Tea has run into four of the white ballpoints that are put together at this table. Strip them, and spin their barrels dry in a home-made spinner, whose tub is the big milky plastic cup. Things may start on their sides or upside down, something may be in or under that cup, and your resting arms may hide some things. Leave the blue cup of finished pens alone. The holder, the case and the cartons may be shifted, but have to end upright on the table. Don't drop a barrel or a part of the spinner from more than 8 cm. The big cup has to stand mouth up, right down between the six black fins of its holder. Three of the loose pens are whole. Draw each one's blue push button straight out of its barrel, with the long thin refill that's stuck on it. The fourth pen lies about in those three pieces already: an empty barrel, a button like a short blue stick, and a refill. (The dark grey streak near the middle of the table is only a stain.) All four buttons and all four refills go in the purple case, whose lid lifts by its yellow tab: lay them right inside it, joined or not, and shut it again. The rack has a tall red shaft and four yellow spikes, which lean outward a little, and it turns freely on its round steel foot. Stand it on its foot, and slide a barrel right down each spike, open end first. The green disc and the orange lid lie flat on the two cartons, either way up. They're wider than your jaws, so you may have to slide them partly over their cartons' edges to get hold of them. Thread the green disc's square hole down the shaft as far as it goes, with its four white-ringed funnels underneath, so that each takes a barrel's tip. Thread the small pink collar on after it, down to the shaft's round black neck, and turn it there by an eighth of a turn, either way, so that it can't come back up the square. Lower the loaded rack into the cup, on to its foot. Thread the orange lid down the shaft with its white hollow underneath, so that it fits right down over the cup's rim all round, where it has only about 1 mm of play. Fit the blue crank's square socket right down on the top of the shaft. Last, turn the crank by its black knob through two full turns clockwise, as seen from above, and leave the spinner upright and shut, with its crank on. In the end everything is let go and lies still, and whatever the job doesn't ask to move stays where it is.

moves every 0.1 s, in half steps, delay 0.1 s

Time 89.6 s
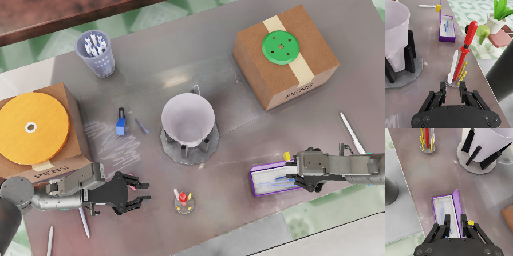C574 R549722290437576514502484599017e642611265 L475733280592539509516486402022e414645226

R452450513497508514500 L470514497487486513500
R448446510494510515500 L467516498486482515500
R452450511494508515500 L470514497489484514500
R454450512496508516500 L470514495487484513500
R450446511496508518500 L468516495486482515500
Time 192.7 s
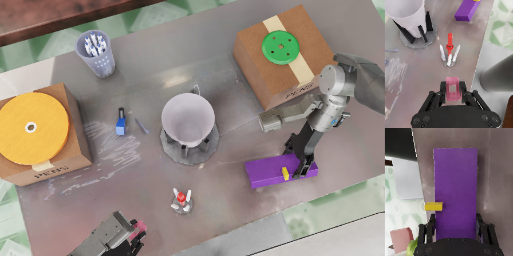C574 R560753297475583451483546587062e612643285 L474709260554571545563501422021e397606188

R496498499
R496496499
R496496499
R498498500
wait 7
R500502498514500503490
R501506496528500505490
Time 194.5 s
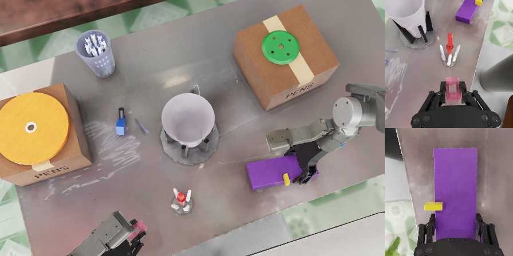C574 R560756296470593479482516597062e625638277 L474709260554571545563501422021e397606188

R498506491519500505490
R497504495516500504490
R499504496510500502490
R499502496
hold
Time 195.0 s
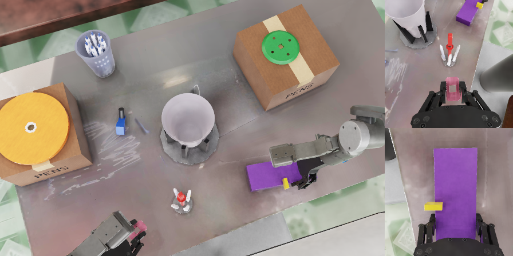C574 R560757295467594492482502598062e628636273 L474709260554571545563501422021e397606188

hold
hold
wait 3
R500500498500500500514
R500500500500500500511
R500500500500500500510
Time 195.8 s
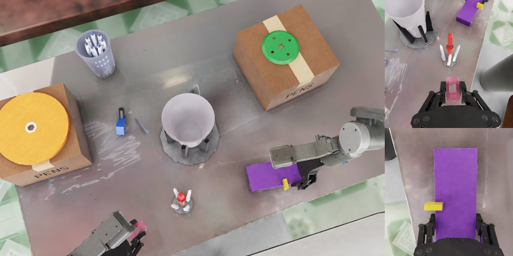C574 R560757295467594492482502598066e629636272 L474709260554571545563501422021e397606188

hold
hold
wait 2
R501458506
R500416508502502500500
R491414545507518506500
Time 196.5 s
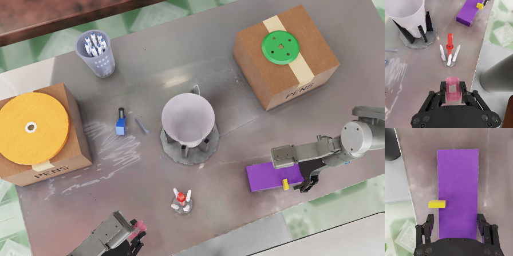C574 R560752294467594492482502598071e630633272 L474709260554571545563501422021e397606188

R486434569508530508500
R489446582508536508500
R489448580508536510500
R489448580508534510500
R492448578508534510500
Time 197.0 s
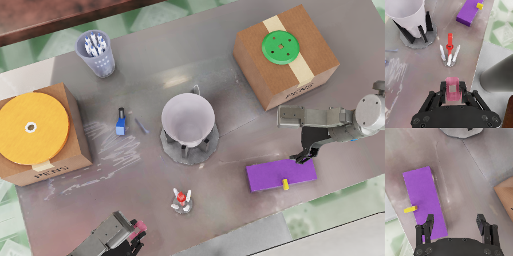C574 R557737309460592506506497600071e635626271 L474709260554571545563501422021e397606188

R492450578508536510500
R494452579508536510500
R492460576508534510500
R493468574508532510500e496518491
R495482546505520505500e496518491
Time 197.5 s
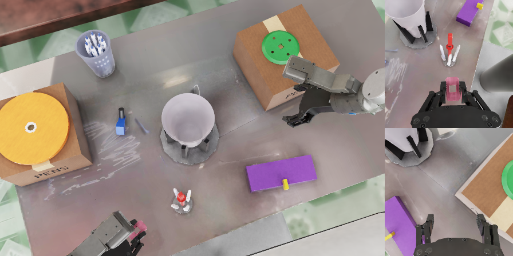C574 R555725330457586526540492591071e636625270 L474709260554571545563501422021e397606188

R497488549504522507500
R495490563506530510500
R494488575507536512500
R495490573507536512500
R495492571507534512500
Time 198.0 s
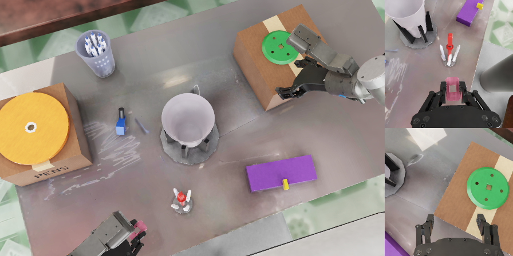C574 R553722345458581541562492578071e633631270 L474709260554571545563501422021e397606188

R496492569507534514500
R498494543504522509500
R499496537502518507500
R500494541504522507500
R500492545504522507500
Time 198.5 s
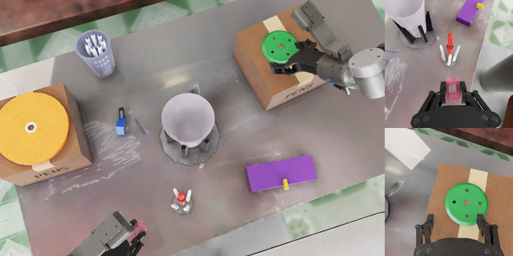C574 R552720358462575554579496561071e629638270 L474709260554571545563501422021e397606188

R500494527503512505500
R501496523501510502500e487520495
R500494525503512503500e485522494
R501496523503512505500
R502498519501510504500
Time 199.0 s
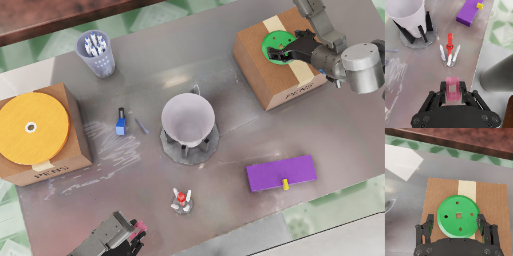C574 R552719365466573560585497552071e625643269 L474709260554571545563501422021e397606188

R502498517501510502500
R500496516501508502500
R500496518501508504500
R502496517501508502500
R502496511
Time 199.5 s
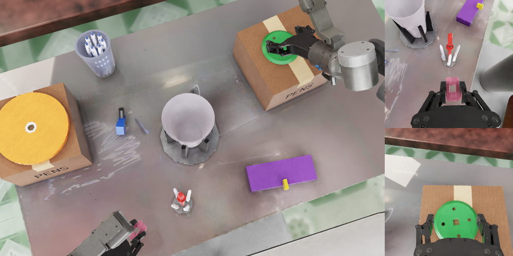C574 R552719368469571563589500545071e623645269 L474709260554571545563501422021e397606188

R501496506
R501496504
R501498504
hold
hold
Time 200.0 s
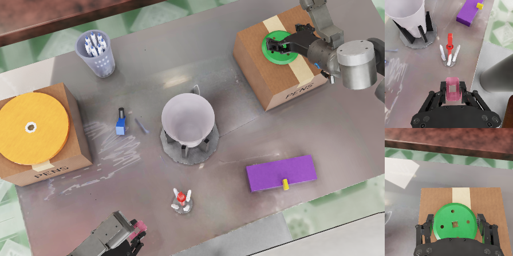C574 R552718369469571564590500544071e621646270 L474709260554571545563501422021e397606188

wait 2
R488510526500500500472
R476522550500500500472
R470526557500500500481
R482534539
R491540522
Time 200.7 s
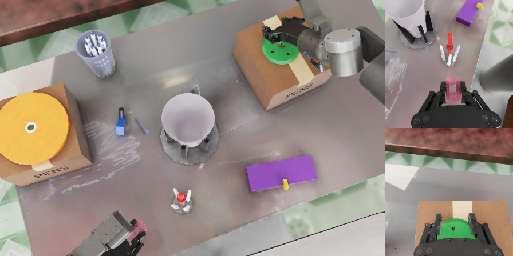C574 R547722378469570564590500544044e615649275 L474709260554571545563501422021e397606188

R499536506
R500526498
R505514487
R508506477
R517504463
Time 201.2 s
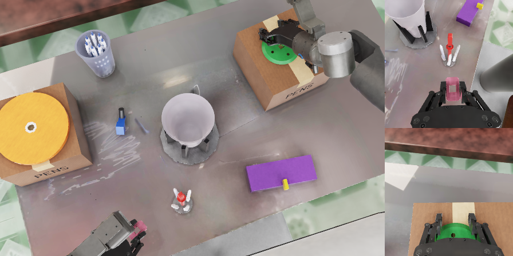C574 R547728379469571564590499544044e612651276 L474709260554571545563501422021e397606188

R522500458
R525502448
R526502444
R526504444e533492456
R526504444e531492456
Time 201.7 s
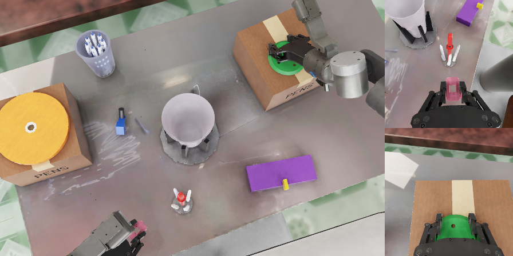C574 R553728368469570564590499544044e619648269 L474709260554571545563501422021e397606188

R522504452
R518504459
R510502474
R506498485
R503474495
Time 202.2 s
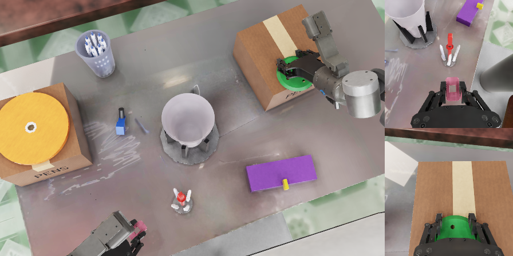C574 R557728359469571564590499544044e625646262 L474709260554571545563501422021e397606188

R500452500
R498452493510496492500
R495468478519494482500
R491486461520492476500
R488492456523490475500
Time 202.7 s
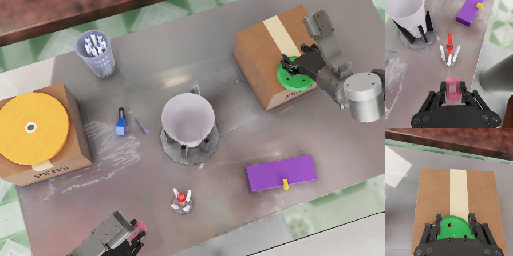C574 R557719357475567570589487545044e628643260 L474709260554571545563501422021e397606188

R492494455523490473500
R493496453523490475500
R491498453523490475500
R491500451521492474500
R494504449521492474500
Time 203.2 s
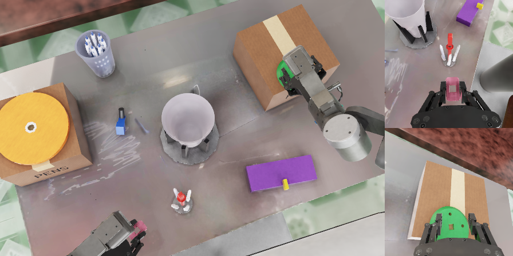C574 R556716348484555582578456544044e629644257 L474709260554571545563501422021e397606188

R495504452523492473500
R497512452521492472500
R499516452519492472500
R504520458519492472500e484522473
R505524460519492472500e482524473
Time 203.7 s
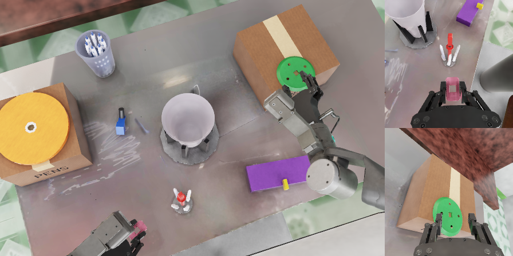C574 R556716339490539592561430536044e626648253 L474709260554571545563501422021e397606188

R512528466520494470500
R513530470522494470500
R512532476520494470500
R513532480520494470500
R513528489522494470500
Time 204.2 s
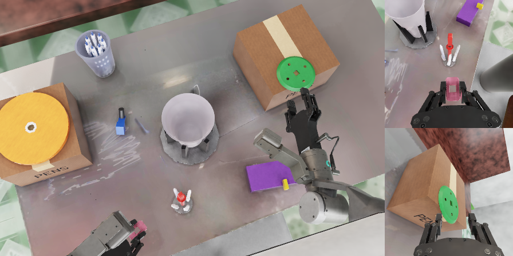C574 R559722332493523597538411523044e621653249 L474709260554571545563501422021e397606188

R514530493520494470500e468526478
R509518496511496480500e479518476
R515518497508498483500
R512514503513496480500
R510516502513496480500
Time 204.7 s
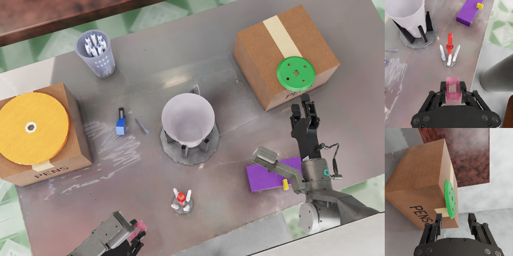C574 R561726331493510599518402511044e615658246 L474709260554571545563501422021e397606188

R504510501507498489500e483512484
R504508501507498489500e484510480
R512512503510498486500
R513514505510498482500
R507510506510498486500
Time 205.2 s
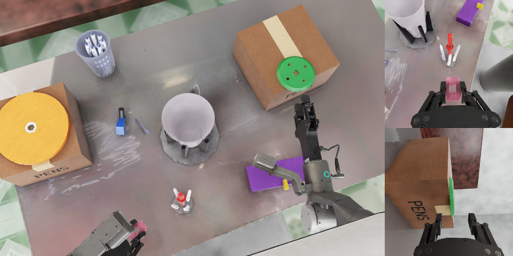C574 R563729332491502600505400503044e610661244 L474709260554571545563501422021e397606188

R501506502504498493500
R500502498e496502489
Re499502487
hold
hold
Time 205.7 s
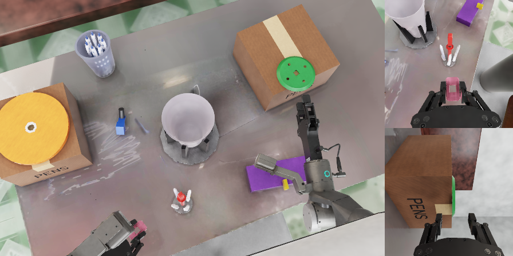C574 R564730333490500600500400500044e608662244 L474709260554571545563501422021e397606188

hold
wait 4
R499502514500494500473
R498502526500488500473
R500498533502488499482
R499498529500492498500
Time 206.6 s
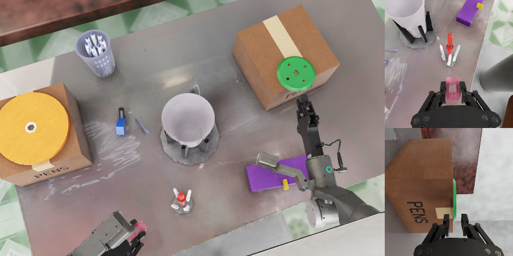C574 R563730335486500599501400500020e609662245 L474709260554571545563501422021e397606188

R497500522500494498500
R498500518e495504497
R498500516e492504492
R505500515
R503500515
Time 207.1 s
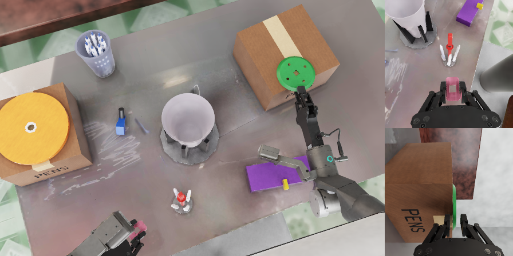C574 R562730341481500598500400500017e608662247 L474709260554571545563501422021e397606188

R498500516
R499498512
R501500506
hold
hold
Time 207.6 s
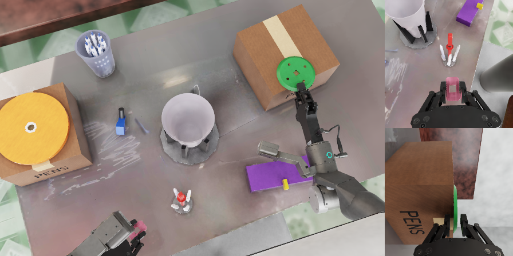C574 R562730342482500598500400500017e608662248 L474709260554571545563501422021e397606188

hold
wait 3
R500498500500498500482
R500498500500498500482
R500500500500500500491
R499500498500500500495
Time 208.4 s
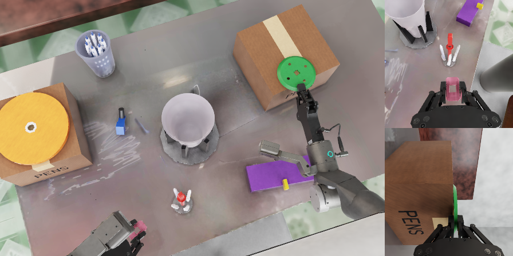C574 R563730343481499598500400499006e609662248 L474709260554571545563501422021e397606188

R499500498500500500494
R500500498500500500494
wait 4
R503456488
R504412476
R480428462500484502494
R453464454501470504494
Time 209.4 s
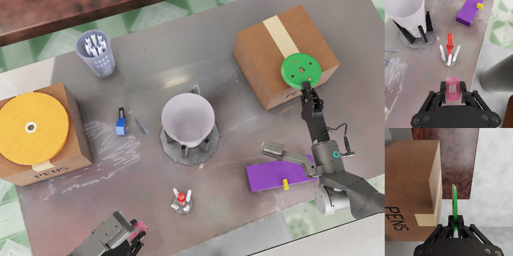C574 R562720340479499598499400499006e616657246 L474709260554571545563501422021e397606188

R445492448500462502494
R445494448500462500494
R469498468500478498494
R466494469500478500494
R452492460501468502494
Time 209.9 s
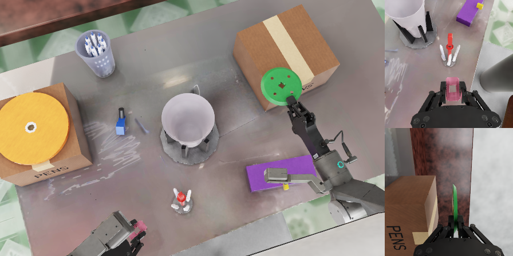C574 R551716329454498589501400499006e623652247 L474709260554571545563501422021e397606188

R444492450500462502494e513486507
R446492450500462500494e513488507
R472494473500478500494
R470494472500478500494
R453492458500468500494
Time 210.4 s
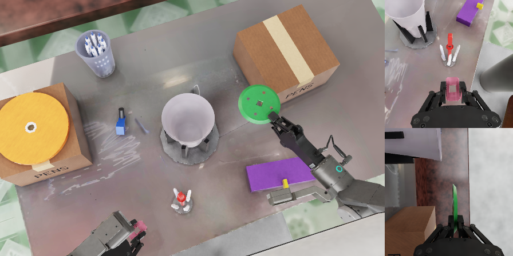C574 R539714319432497573502400499006e626649250 L474709260554571545563501422021e397606188

R468494470500478500494
R470492470500476500494
R455490456500466500494
R468494472502478500494
R468492472502478500494
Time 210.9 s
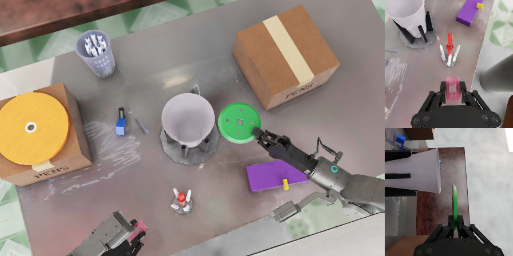C574 R530712309416497554503400499006e627647254 L474709260554571545563501422021e397606188

R457490455500468500494
R470492470500478500494
R470492470500478500494
R457490455500468498494
R470490470500478498494
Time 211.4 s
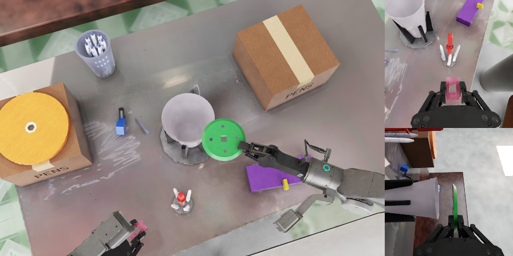C574 R521710300406497534503400500006e626647258 L474709260554571545563501422021e397606188

R470490472502478500494
R457490455500468500494
R468492470500478500494
R468490470500478500494
R460492453500468498494
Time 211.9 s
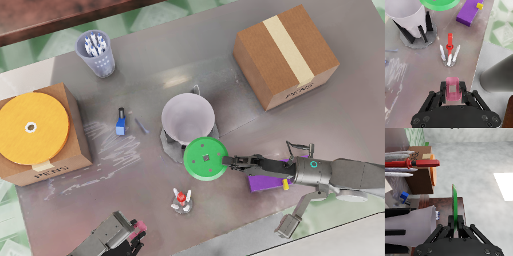C574 R513708291401497512503400500006e625647262 L474709260554571545563501422021e397606188

R468492470502478499494
R473492475502482499494
R471496466500478498494
R467492467500478500494
R478496478500484500494
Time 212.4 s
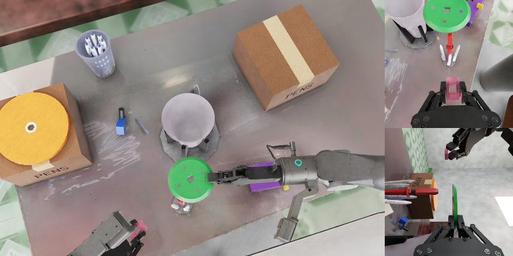C574 R505706282400498491502400500006e621648266 L474709260554571545563501422021e397606188

R489508487500490498494
R492518492502494499494
R492518492500494498494
R493516494
R495514495500496500494
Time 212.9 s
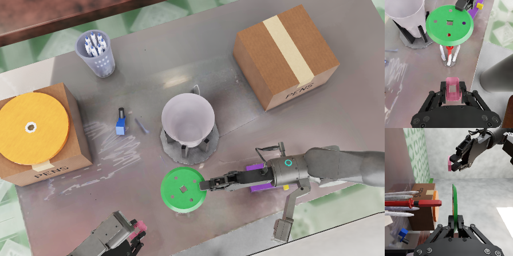C574 R502708278401499484501400500006e618650268 L474709260554571545563501422021e397606188

R496514493500494500494
R495514495
R497512497
R499508498
hold
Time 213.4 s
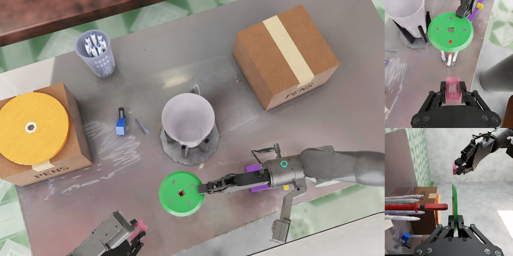C574 R501711277402499481501400500006e615652269 L474709260554571545563501422021e397606188

hold
hold
R498506500500498500494
R496512499
R496510499500498500494
R499510498
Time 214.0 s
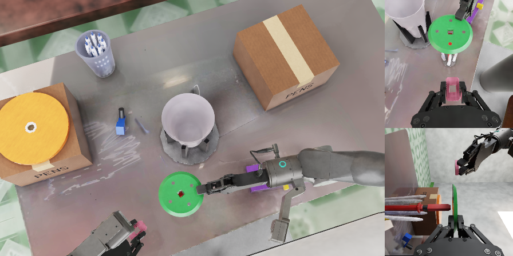C574 R500713277402499480501400500006e614653269 L474709260554571545563501422021e397606188

R500512500
R500516500
R500510502
hold
hold
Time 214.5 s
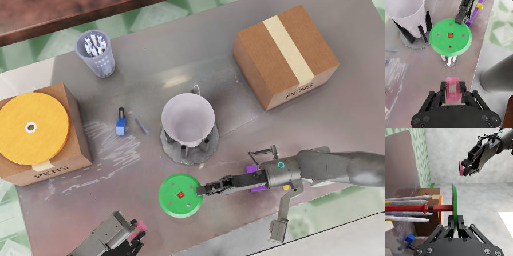C574 R500715277402499479501400500006e612654269 L474709260554571545563501422021e397606188

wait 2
R500516500
R500534500
R500542500
R502538500
R502528500
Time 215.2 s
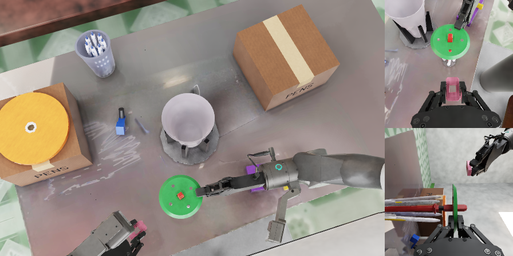C574 R500721277402499479501400500006e608657269 L474709260554571545563501422021e397606188

R500524500
R500520500
R500518500
R502516500
R500514500
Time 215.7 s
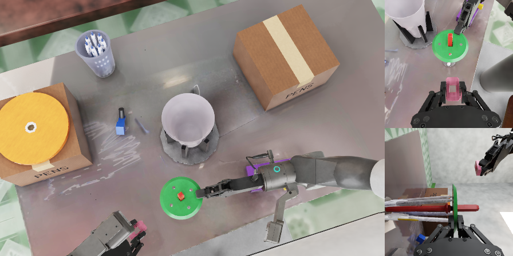C574 R500726277402499479501400500006e603659269 L474709260554571545563501422021e397606188

R500516500
R500512500
R502508500
hold
hold
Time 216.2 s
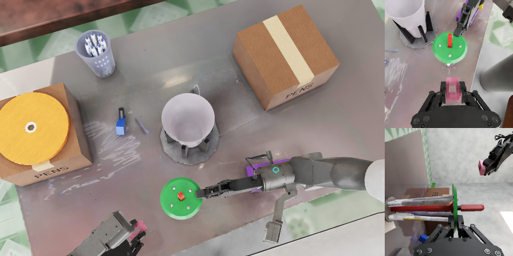C574 R500728277402499479501400500006e601660269 L474709260554571545563501422021e397607189

hold
L522502520500502500490
L541502536498504500490
L551498545
L529496532
L523498524500502498490
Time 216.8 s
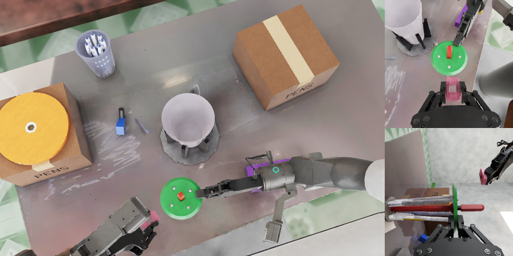C574 R500728277402499479501400500006e601660269 L480710265555572543562499421021e398614192

L521502524
L525500524
L520498521502502499490
L516498518
L511500513
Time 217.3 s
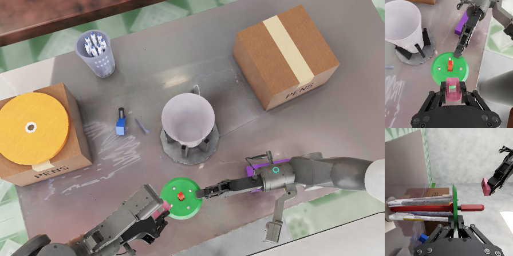C574 R500728277402499479501400500006e601660269 L485710270556571542561499420021e399620195

L510500511500502500490
L507500512
L509500513
L510500511
L508500508
